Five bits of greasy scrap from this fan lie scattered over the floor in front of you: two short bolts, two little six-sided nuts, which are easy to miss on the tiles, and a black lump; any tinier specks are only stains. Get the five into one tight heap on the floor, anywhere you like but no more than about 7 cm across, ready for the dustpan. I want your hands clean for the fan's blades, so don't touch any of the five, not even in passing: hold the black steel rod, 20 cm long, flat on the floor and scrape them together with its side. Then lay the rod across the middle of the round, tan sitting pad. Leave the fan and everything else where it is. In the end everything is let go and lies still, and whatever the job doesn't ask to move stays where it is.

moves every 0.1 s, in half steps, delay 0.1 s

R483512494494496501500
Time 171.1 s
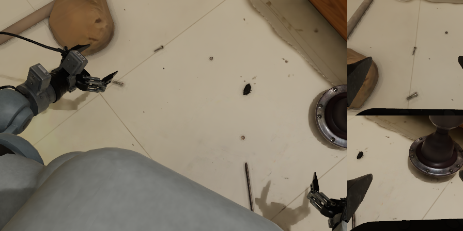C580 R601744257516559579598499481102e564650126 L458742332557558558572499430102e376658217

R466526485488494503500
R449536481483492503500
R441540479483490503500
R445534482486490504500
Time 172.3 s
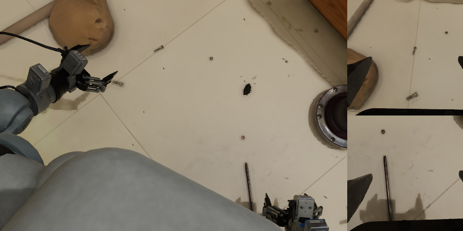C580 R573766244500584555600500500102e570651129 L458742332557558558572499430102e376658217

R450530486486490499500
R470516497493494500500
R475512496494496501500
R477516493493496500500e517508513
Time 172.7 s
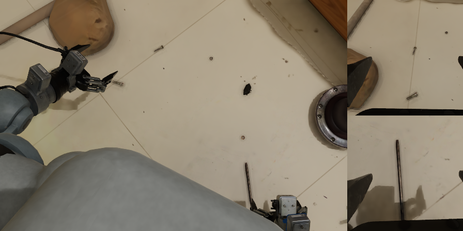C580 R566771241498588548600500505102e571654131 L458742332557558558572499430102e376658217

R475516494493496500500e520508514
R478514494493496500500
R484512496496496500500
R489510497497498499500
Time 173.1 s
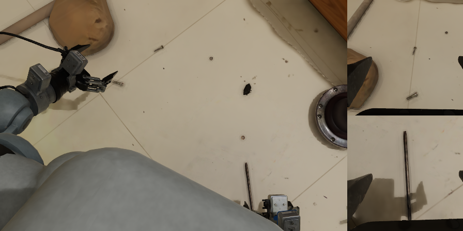C580 R561773240496590544600500508102e573656133 L458742332557558558572499430102e376658217

R490510494496498500500
R488508495496498500500e521502511
R489508497496498500500e524502513
R491508496
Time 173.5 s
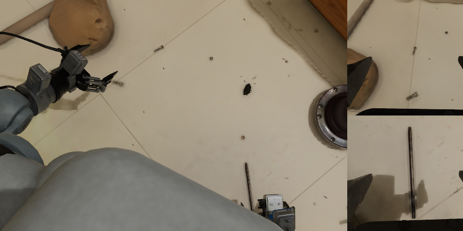C580 R559775239496591541600500509102e575657134 L458742332557558558572499430102e376658217

R496504498
hold
hold
hold
R503514486499500498474
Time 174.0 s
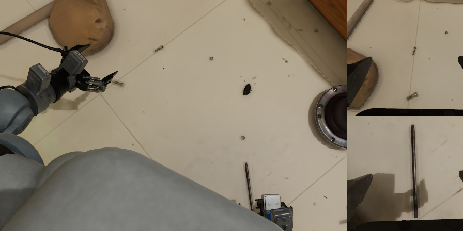C580 R558775239496591541600501509102e576657134 L458742332557558558572499430102e376658217

R505524474499500498474
R505544457499500498460
R504556449498500501471
R501542458497500502481e508496502
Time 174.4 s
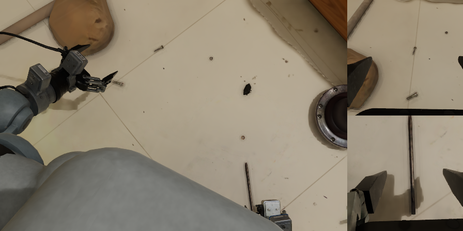C580 R560782233496591541600500509057e576657134 L458742332557558558572499430102e376658217

R501544467497500499468e506504506
R502548476500500500473
R503548473500500500482
R501540483
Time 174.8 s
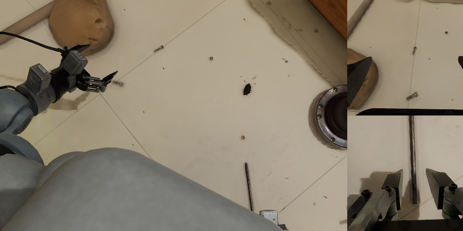C580 R560791228496591541600500509026e576658135 L458742332557558558572499430102e376658217

R498534489
R499528494
R499524494
R500520496
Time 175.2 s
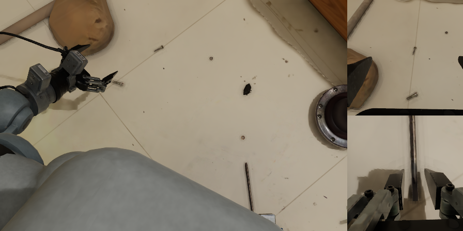C580 R560797226496591541600500509026e574661136 L458742332557558558572499430102e376658217

R499516498
R499514498
R497512499
R497512499
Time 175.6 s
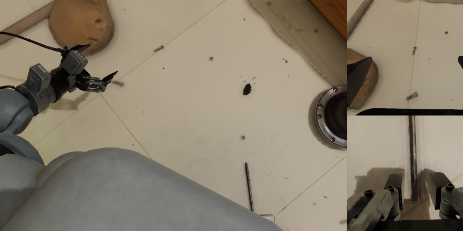C580 R561800225497591541600500509026e573662136 L458742332557558558572499430102e376658217

R497512502
R498508501
R497504499
R498504497
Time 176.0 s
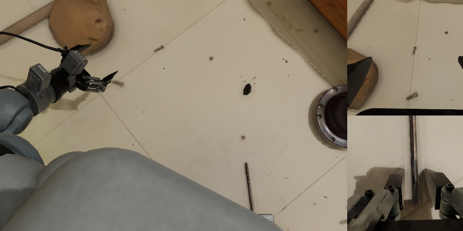C580 R561801226496591541600500509026e573663137 L458742332557558558572499430102e376658217

R498504497
R498504497
R498504497
R498504497
R498504497
R498504497
R498504497
R498504497
R498504497
R498504497
R498502497498500501474
R498502497498500501474
R501502497499500498484
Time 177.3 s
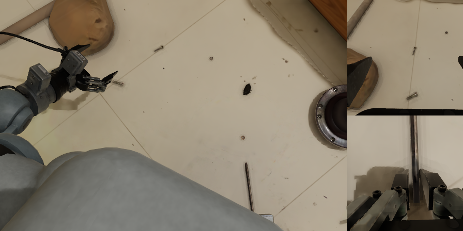C580 R560801225496591541600500509008e573663137 L458742332557558558572499430102e376658217

R500500500500500500492
R499500498500500500492
R499500498500500500492
R495478508500494500492 L512500486498508504468
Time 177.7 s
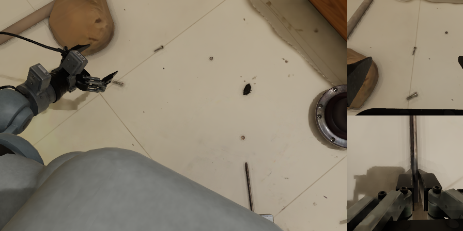C580 R560801225496591541600500509008e574663137 L458742332557558558572499430102e376658218

R494456517500490500492 L526502473494516506468
R486452543501478502492 L543502458492526510460
R480462561503468501492 L551506449491532512474
R487476552504476500492 L540502462494522506484
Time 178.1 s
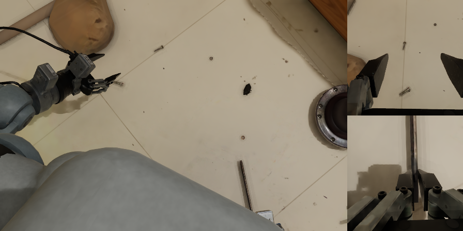C580 R558794230490592538597500524008e579661139 L465744325561565545560500420055e372656223

R485480549503478501492 L540506465495522508479
R480484552500470500492 L548514455493528511483
R488482551504478500492 L543504467495522508488
R488484551504478500492 L542510466496522509500
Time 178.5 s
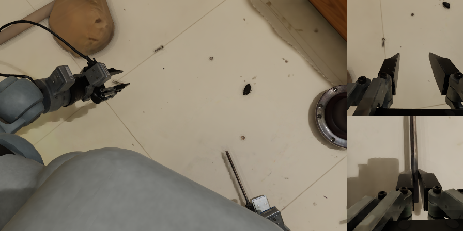C580 R556792239484591537592500539008e585664145 L472745318563570533547500412035e369655233

R480490549500470500492 L549520457495528512500
R489490548502478499492 L545512466495524508500
R492490549502478499492 L544516469496522509500
R485494546500472500492 L550526463498526513500
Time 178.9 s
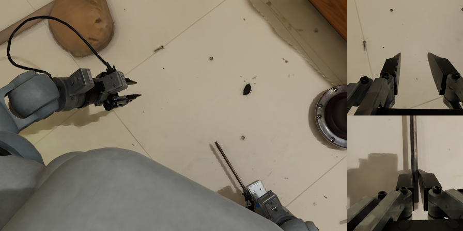C580 R552791247478592533584501555008e589668152 L480750310561577520531500405034e369658243

R491492547503478501492 L548518467498522508500
R490492546503478501492 L546524468496522509500
R484494547502474499492 L547534465498526513500
R486492550503476501492 L547530470499524510500
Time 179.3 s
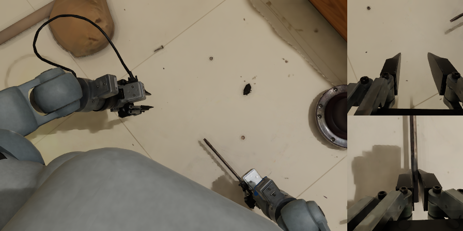C580 R550790255472592529573500569008e592672161 L489756303557582508514500401034e372664254

R485492546503476501492 L546534472499522510500e533538559
R486492548502476499492 L548542471500522512500e542544559
R485490549503476501492 L550542470498524513500
R485490553503474501492 L552544469498522513500
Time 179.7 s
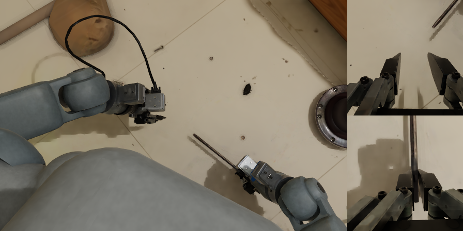C580 R547788264467591524560500580008e595676171 L498764297550587499498500400034e380673265

R485490553500470500492 L551546477502522511500
R486488548502476499492 L541538478500518507500
R488486554503474501492 L530540487500512507500
R482486552501470502492 L524542490501510506500
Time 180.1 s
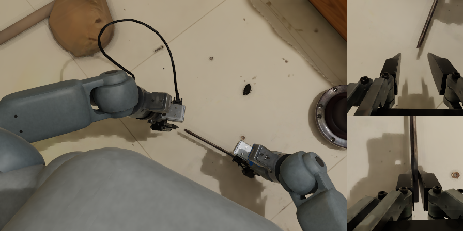C580 R544787272463591516543501590008e596679182 L506772293544590494486500401034e389680272

R489486548502478499492 L517532490500506504500
R493484535502484499492 L510520497
R490482527502484499492 L506516499499502503500
R491480531503484501492 L506514499e514514489
